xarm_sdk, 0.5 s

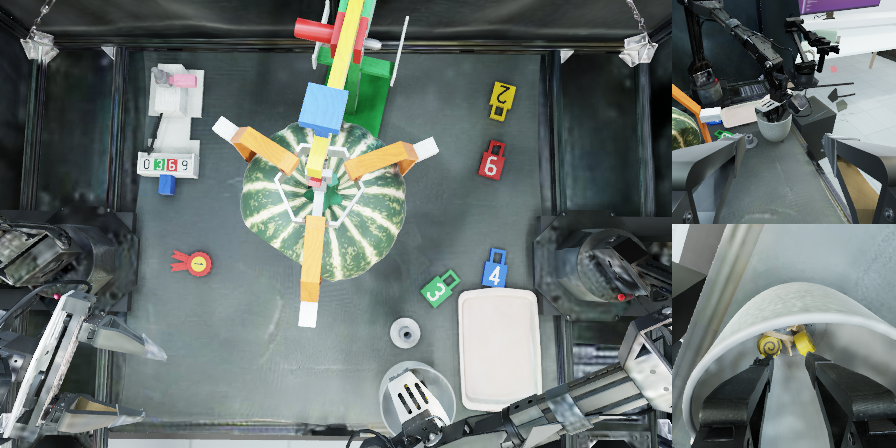R -234 -144 59, 0 0 -100, 86 52 0, 24. L -137 211 343, -34 -90 -27, -94 35 -1, 62. Camera 0 -2 853, 9 0 -100, 1 -100 0
right.set_servo_cartesian([-233.6, -143.8, 59.1, 179.8, -0.2, 121.0])
right.set_gripper_position(332)
left.set_servo_cartesian([-137.4, 211.4, 342.9, -178.0, -74.4, -112.5])
left.set_gripper_position(842)

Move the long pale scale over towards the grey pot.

right.set_servo_cartesian([-235.2, -142.8, 157.5, 180.1, -0.3, 121.0])
right.set_gripper_position(331)
left.set_servo_cartesian([-137.5, 211.5, 342.7, -178.1, -74.4, -112.4])
left.set_gripper_position(827)
